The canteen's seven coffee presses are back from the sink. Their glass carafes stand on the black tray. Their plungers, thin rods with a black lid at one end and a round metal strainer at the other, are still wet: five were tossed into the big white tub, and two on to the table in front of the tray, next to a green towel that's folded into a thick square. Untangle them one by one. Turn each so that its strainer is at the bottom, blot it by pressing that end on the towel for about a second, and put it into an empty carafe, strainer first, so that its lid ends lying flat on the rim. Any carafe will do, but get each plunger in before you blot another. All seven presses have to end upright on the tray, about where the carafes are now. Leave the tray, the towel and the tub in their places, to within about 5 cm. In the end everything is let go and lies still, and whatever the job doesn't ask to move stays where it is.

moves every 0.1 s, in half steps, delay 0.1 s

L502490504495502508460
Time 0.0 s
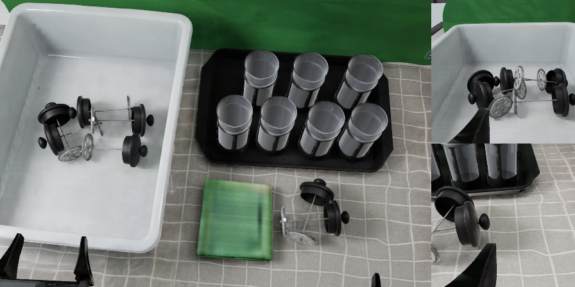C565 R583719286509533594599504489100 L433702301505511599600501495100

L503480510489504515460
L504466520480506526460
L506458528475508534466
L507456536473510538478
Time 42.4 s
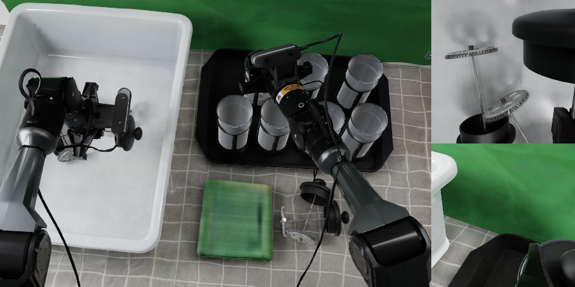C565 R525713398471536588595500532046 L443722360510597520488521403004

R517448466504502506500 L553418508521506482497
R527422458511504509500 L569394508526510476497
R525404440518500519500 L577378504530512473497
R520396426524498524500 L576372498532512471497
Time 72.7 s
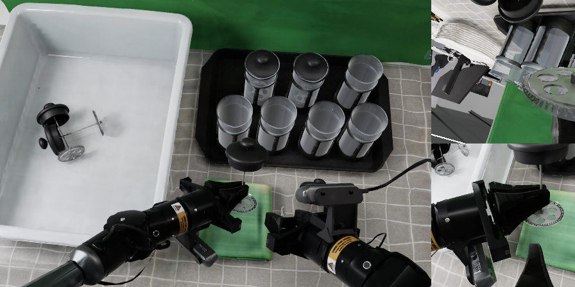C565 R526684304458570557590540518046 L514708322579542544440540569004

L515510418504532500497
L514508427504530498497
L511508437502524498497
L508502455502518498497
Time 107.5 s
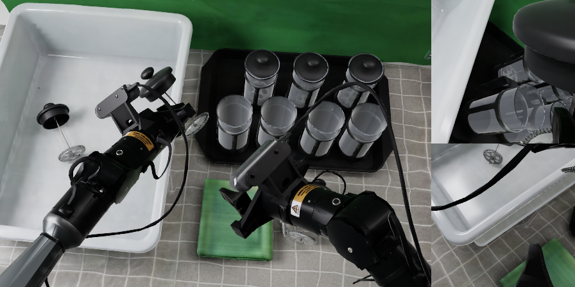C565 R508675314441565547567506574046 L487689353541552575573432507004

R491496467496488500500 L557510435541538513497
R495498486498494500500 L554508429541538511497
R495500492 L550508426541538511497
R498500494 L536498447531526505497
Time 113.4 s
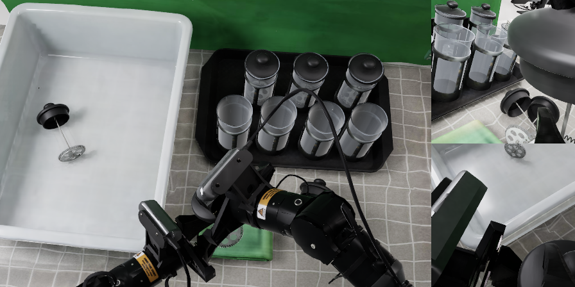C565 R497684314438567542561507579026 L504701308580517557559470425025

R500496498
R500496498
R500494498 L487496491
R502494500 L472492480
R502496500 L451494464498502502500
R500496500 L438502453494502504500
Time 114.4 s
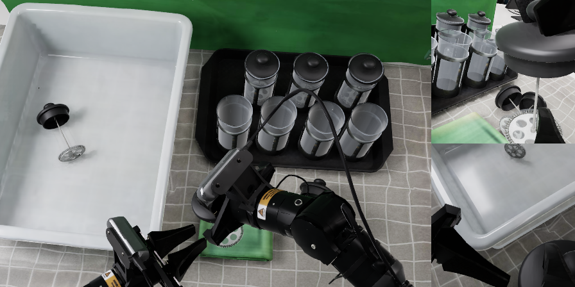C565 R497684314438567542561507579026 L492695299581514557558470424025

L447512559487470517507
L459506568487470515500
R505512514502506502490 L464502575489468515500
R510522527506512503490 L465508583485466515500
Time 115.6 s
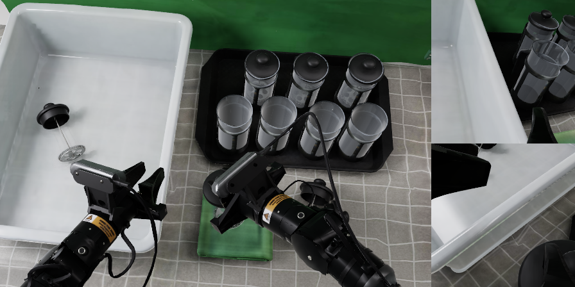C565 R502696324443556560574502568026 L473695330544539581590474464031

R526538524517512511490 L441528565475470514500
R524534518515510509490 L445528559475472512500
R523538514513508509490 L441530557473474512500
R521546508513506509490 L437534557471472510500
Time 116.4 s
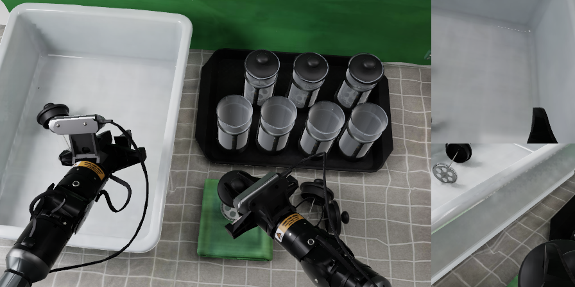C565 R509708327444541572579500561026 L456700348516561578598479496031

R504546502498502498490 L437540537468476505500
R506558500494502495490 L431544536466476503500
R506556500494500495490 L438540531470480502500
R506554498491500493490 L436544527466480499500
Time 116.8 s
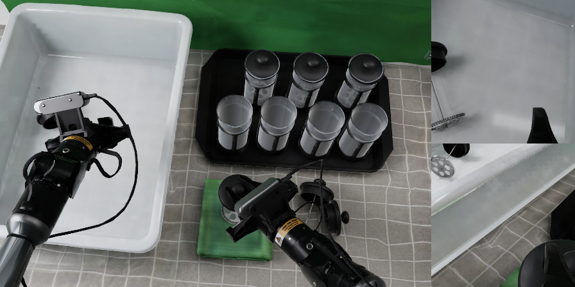C565 R509713327444541572579500561026 L447705355505572570598481512031

R507560493487500491490 L430548528464480497500
R509562493485500489490 L440544521468482497500
R511566491483502487490 L437548517465484495500
R513570489483502485490 L431552516463482493500
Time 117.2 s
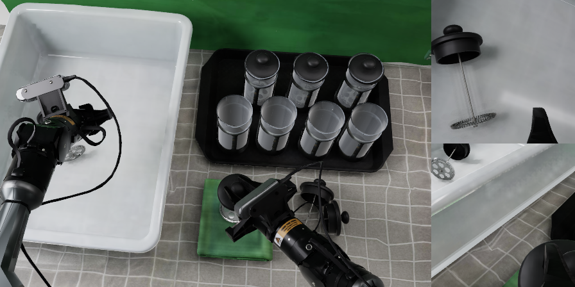C565 R509713328444539573579500561026 L437710361500581558595483524031

R513570489483500485490 L441546513467486493500
R511574487481500486490 L437548509465486489500
R513578487481500484490 L434552507463486485500
R513578487481500484490 L444546503467490487500
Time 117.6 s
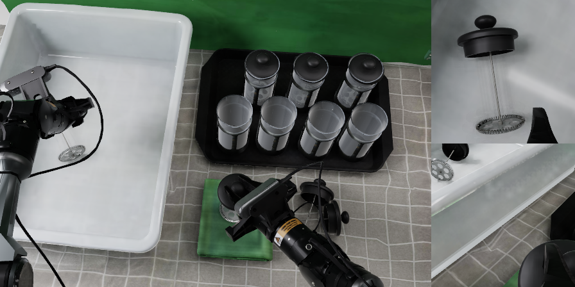C565 R509713328444539573579501561026 L427716364500589545592483535031

R513574487481500486490 L448544498471492484500
R513570487481500486490 L452542496473492484500
R511566487483500485490 L469530495479494488500
R511564487483500487490 L483522491485496493500
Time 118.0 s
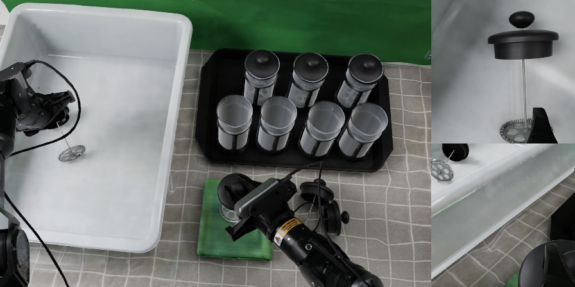C565 R509713328444539573579501561026 L418722366505594533589481542031

R509548491487500489490 L493514489490500497500
R505532494491500493490 L497510492492500497500
R506512496494500495490 L497510492494500497500
R504498498496500496490 L499510492494500499500
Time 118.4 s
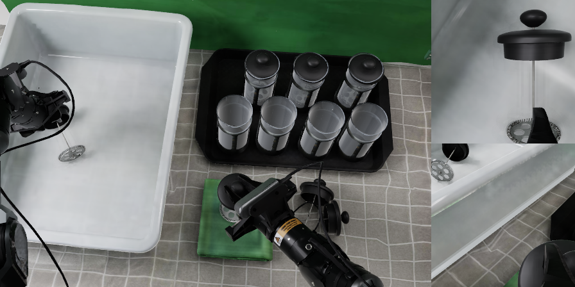C565 R509713328444539573579501561026 L417723366506595530588481543031

R502490498 L497508492
R502482500 L498508494
R500478502 L498506496
R500474502 L498502498
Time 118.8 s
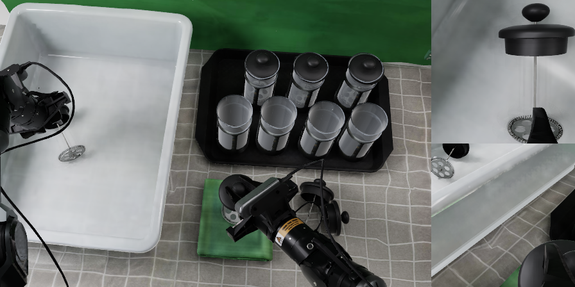C565 R509712327444541572579500561026 L417724365507596528588481544031

R500474504
R500476504
R500478504
R500478504
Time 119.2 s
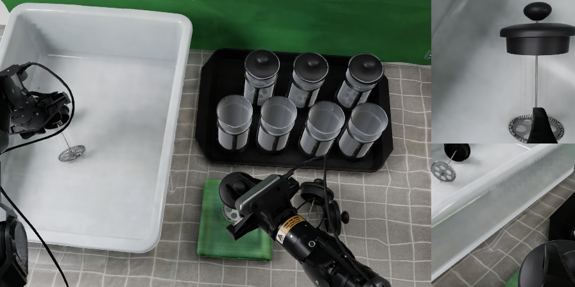C565 R510708327444541572579500561026 L417724365507596528588481544031

R500480504
R500486504
R498492504
R498494504
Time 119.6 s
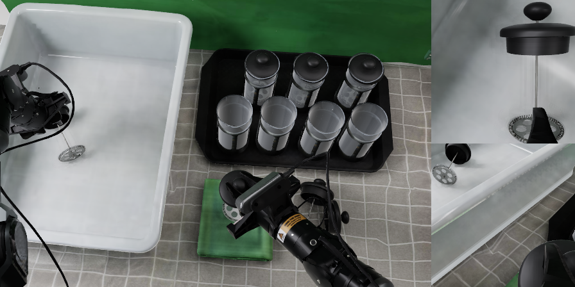C565 R510706327444542572579500561026 L417724365507596528588481544031

R498494504
R498494504
R498496504
hold
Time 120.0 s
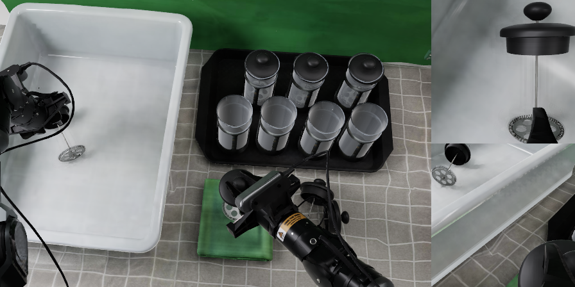C565 R509706327444541572579500561026 L417724365507596528588481544031

hold
hold
hold
R517486517500506502490 L504520502494500499500
R533472533500512502490 L506538501488500497500
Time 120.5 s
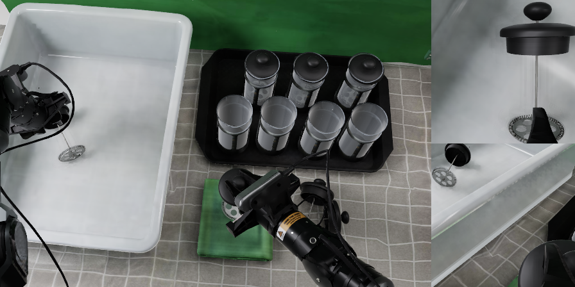C565 R510705328445541572579500561026 L417724365507596528588481544031

R548456544500516502490 L508554501486500497500
R554446546502518500490 L510558501484498497500
R558444545502518500490 L512556503486498499500
R541464529502512500490 L510536503492500499500
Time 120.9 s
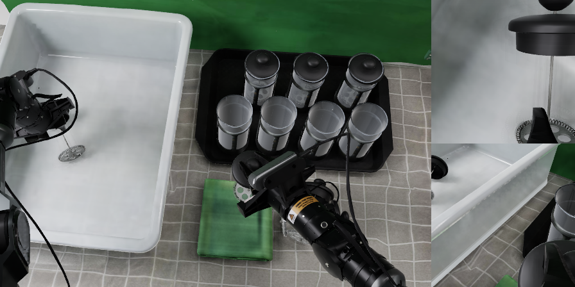C565 R517699335451541577585501553026 L418732365508598520588483545031

R544464526500512500490 L510528503494500499500
R550460528500514500490 L508524505
R561448533500518500490 L508530505496500500500
R567444533502518500490 L509528507
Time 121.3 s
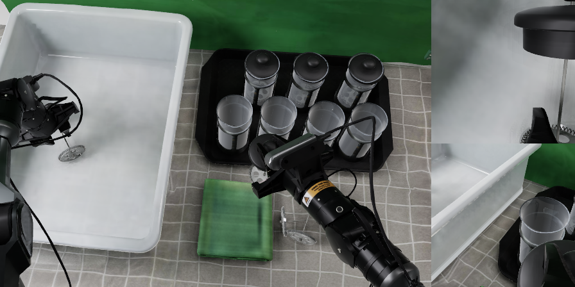C565 R524693340457541581589501546026 L418738364509598515588485546031

R569444528500520500490 L509524509
R570446526500520500490 L507520509
R571452532500520500490 L507516509
R574460540502520500490 L507516507
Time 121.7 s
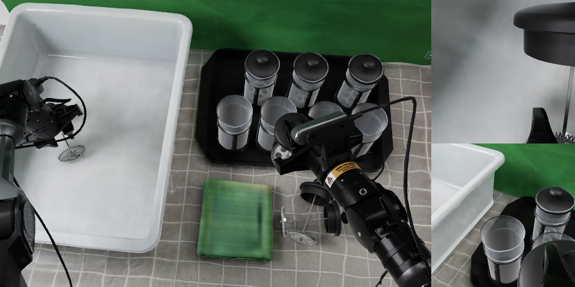C565 R535684346466541585593501536026 L419741365509599514588486546031

R572466542502520500490 L506516505
R563486555500518500490 L506512503
R556510566498516498490 L504510504
R550524572498516498490 L504506504
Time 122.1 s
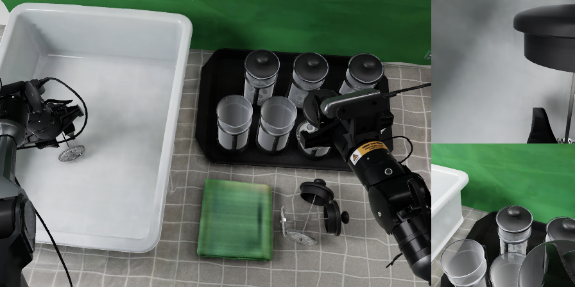C565 R547677354476538589597501526026 L419742365509599514588486546031

R546532570498514498490 L506506503
R544530569500514500490 L504506504
R530518548502508500490 L504506504
R516508527 L504506502
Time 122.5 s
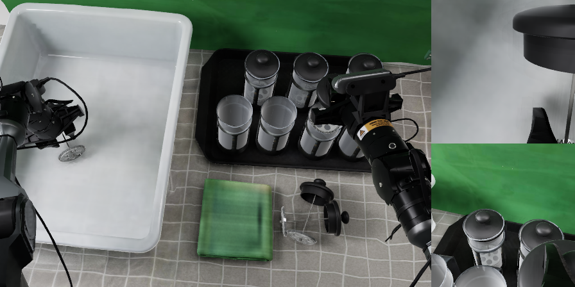C565 R554682364483541590598501518026 L419742365509599515588486546031

R505500512 L504504500500498500469
R500496506 L502500500500498500469
R500498506 L500498500500500500482
R500500506
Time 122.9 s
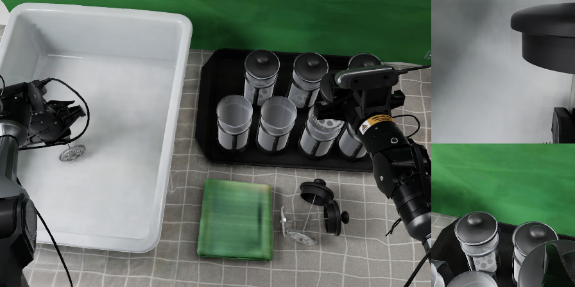C565 R555683366484541590599501517026 L420743365508599515587485547004

R500500504
hold
L500484500
L500472500
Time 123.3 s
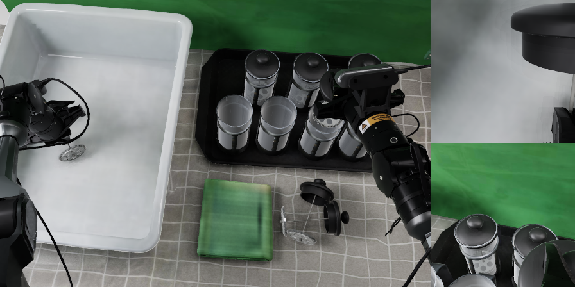C565 R555683366484540590599501517026 L420743365508599515587485547004

L500452500504500500497
L500434502508500499497
L500422500510500501497
L500418502512500501497
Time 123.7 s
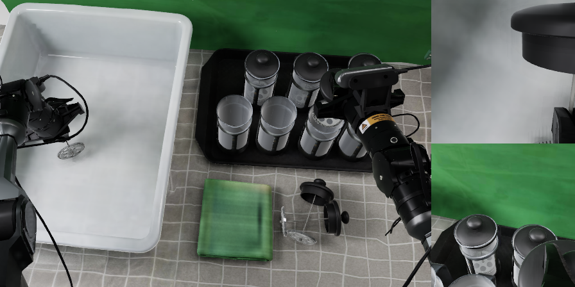C565 R555683366484540590599501517026 L420739366508598516588485546004

L498426500512498501497
L498438500510498501497
L498446498510498499497
L498452500508500499497
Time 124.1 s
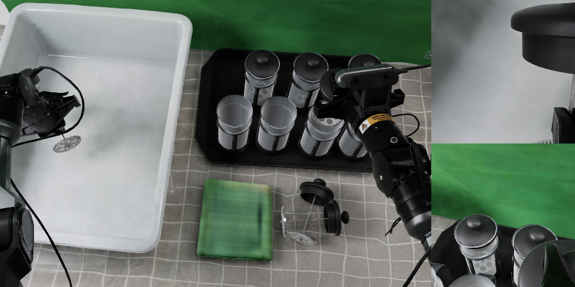C565 R555683366484540590599501517026 L420731366508598520588483545004

L498456498508500501497
L500460498508500501497
L498460498508500501497
L498462498508500499497
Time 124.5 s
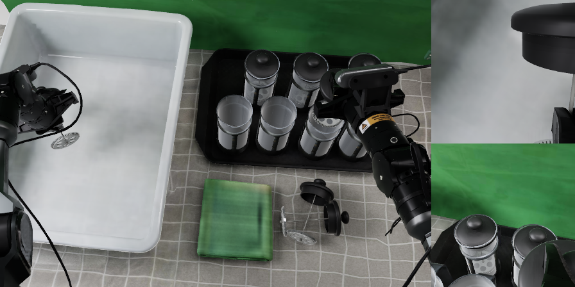C565 R555683366484540590599501517026 L420727366508597523588482545004

L498466498506500500497
L498472498
L500476498
L498478498
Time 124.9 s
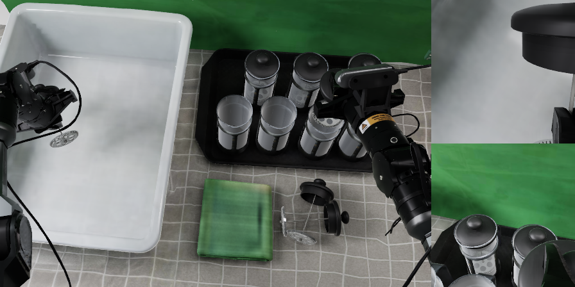C565 R555683366484540590599501517026 L420725366507597524588482545004

L498478498
L498478498
L500476498
L500480500
L498488500
L498494500
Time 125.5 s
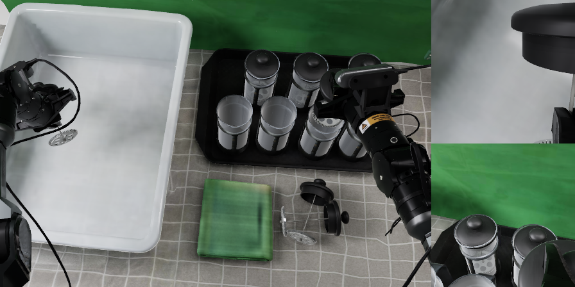C565 R555683366484540590599501517026 L420723366507596526588482544004

hold
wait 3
R500506500
R500512500
R500516498
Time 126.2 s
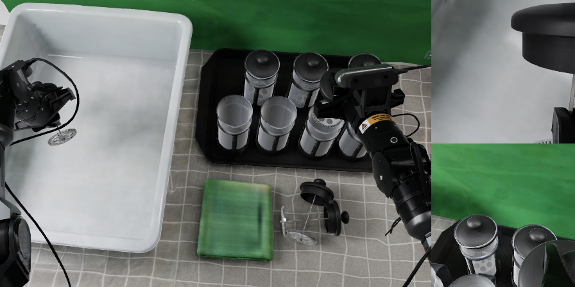C565 R555682366484539591599501517026 L420722366507596526588481544004

R500522498
R500524498
R498520500
R498520500
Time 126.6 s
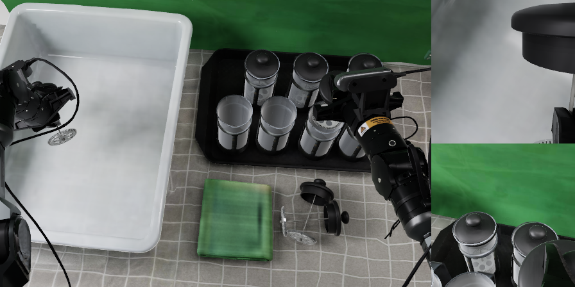C565 R556685366484539591599501517026 L420722366508596526588481544004

R498522500
R498522498
R498522498
R498522498
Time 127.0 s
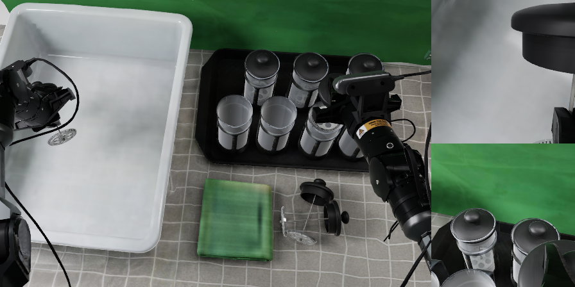C565 R556687366485539591599501516026 L420722366508596526588481544004

R498520498
R498520498
R498522498
R498520498
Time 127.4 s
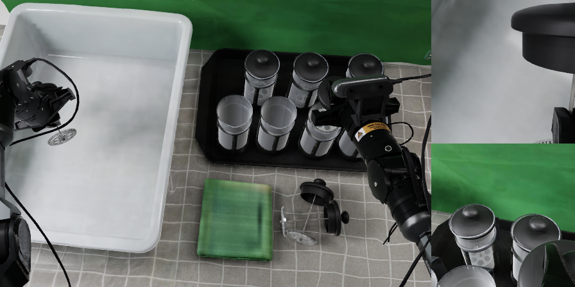C565 R556690366485539591599501516026 L420722366508596526588481544004

R498522498
R498522498
R498522498
R496522498
